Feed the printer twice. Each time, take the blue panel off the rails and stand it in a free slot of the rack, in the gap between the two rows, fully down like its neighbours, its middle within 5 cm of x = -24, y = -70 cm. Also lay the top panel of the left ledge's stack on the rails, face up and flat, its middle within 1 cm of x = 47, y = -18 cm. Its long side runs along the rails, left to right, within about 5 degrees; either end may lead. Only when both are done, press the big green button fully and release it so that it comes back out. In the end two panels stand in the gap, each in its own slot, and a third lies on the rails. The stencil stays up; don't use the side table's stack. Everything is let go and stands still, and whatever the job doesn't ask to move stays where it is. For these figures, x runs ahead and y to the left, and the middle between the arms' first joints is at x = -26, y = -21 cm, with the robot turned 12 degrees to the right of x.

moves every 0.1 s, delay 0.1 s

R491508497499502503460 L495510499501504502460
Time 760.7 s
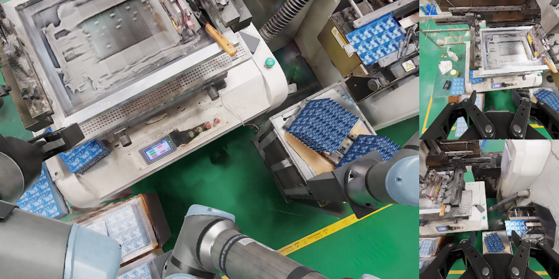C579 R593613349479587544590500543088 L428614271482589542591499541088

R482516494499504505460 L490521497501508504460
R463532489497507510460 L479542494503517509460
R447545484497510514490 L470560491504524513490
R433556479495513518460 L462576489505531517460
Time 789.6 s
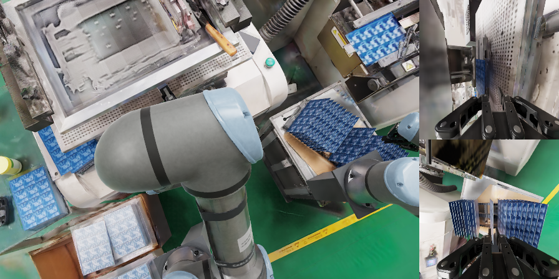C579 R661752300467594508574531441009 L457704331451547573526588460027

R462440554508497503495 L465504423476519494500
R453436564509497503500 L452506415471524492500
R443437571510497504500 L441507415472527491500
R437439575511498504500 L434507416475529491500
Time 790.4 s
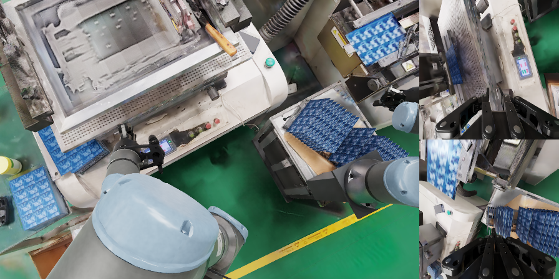C579 R637726329462590521574543449000 L433708294486578561511562423027

R405493571510502509500 L410510439506532491500
R403502568509503510500 L406513440511533491500
R401510566509504510500 L401516444516535490500
R401516564509505511500 L398520447519537490500
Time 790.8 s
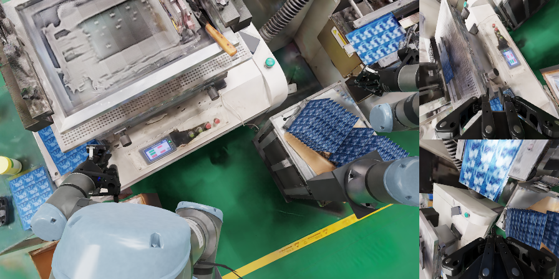C579 R615724346456585529570552452000 L414711280507578562496563422027

R401522563509506511500 L394524458522539488500
R401527561510507512500 L391526468523540487500
R401531560510507512500 L391529485523540487500
R402535559510508512500 L394531499522540486500
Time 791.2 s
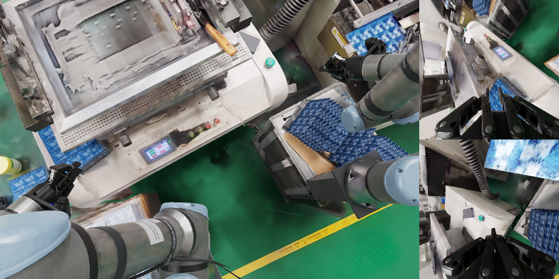C579 R591728361451579537563562453000 L389716269534566567480575437027

R406539556509507511500 L398534515521538487500
R411543554509507510500 L402536528520537488500
R427543544507505507500 L415543538518533490500
R443541536505504505500 L427550545517530492500
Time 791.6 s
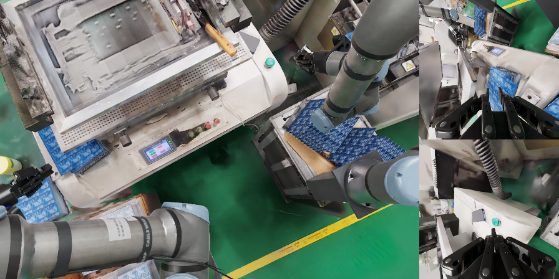C579 R568737374446571546554571454000 L363724269561549562471587460027

R462530523503502503500 L451551539513522494500
R477520514 L472551532509516496500
R487512507 L487538521506509497500
R493506503 L496526513503505498500
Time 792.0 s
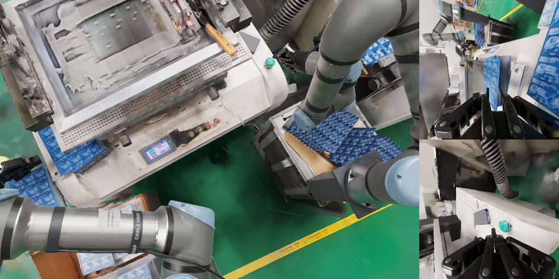C579 R557745381445567550550574455000 L348736278575539553469592476027

R496503501 L499514507501503499500
R498502501 L501507504
R498501500 L501503502
L501502501
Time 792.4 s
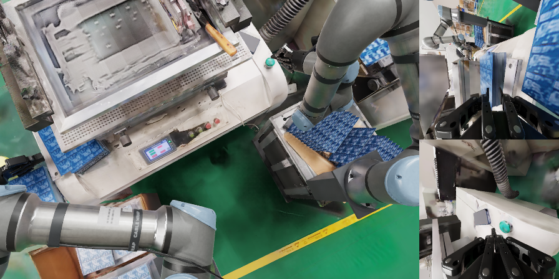C579 R556746381445567550550574455000 L347741280577537551469593479027

hold
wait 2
R499511500
R499522501
R500528501
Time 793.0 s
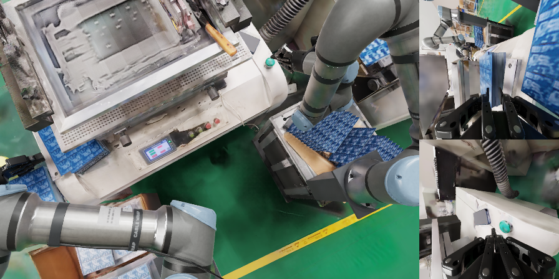C579 R556746381445567550550574455000 L347741280577537551469593479027

R500530501
R500527500
R500523500
R501516500
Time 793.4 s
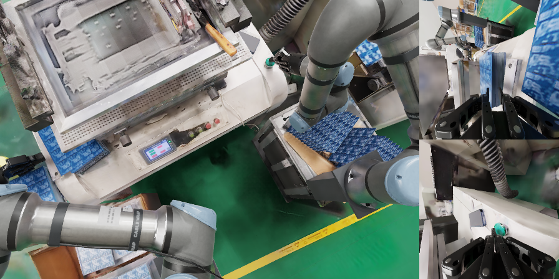C579 R556753382445567550550574455000 L348741280578537551469593479027

R501510500
R501505500
R501503500
hold
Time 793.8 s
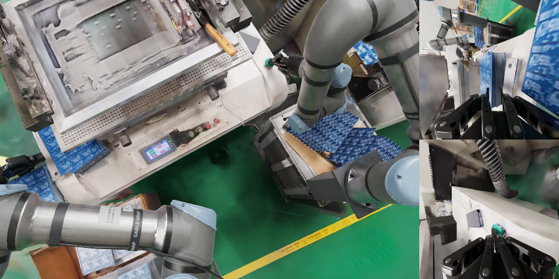C579 R556756382445567550550574456000 L348741281578537551469593479027

hold
hold
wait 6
R499490495499500500526
R497478491500501499526
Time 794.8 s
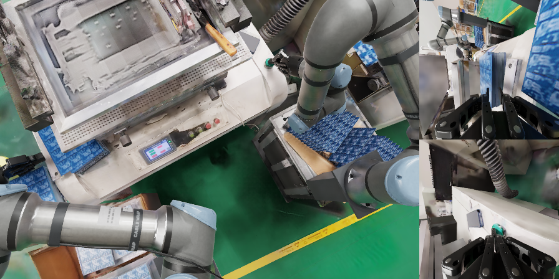C579 R556756382445567550550575456000 L348741281578537551469593479027

R487460472501502499526
R478445456502503498526
R466436440503504498516
R457432429504505498500
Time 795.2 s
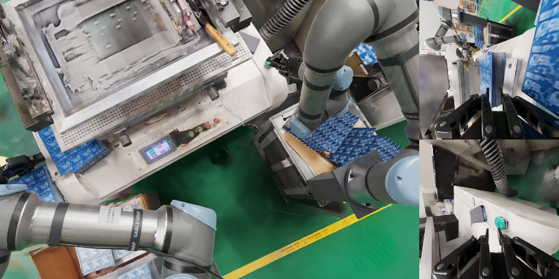C579 R553749376446567551550574455025 L348741281578537551469593479027

R448431426506505499500
R440431425507505500500
R431433431508504503500
R423434436509502505500
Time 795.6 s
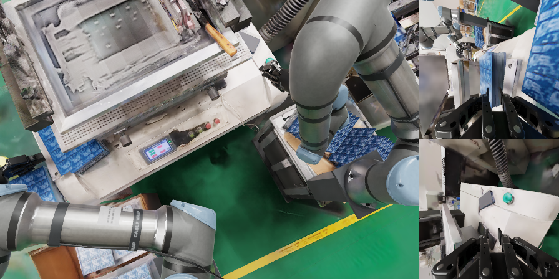C579 R542733358449566556549575456026 L348741281578537551469593479027

R414438444509500507500
R407440451510499509500
R400445458511497511500
R395449464511497514500
